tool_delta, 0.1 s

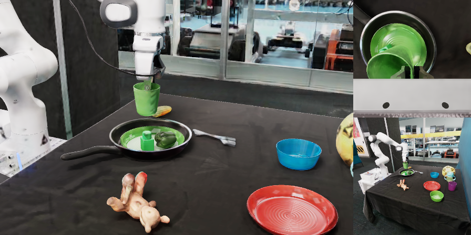R -82 360 1160, -4 100 -8, 9 8 99, 5. Camera 528, 0 37 93, 100 0 0

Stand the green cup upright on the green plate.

R498507547500497505495
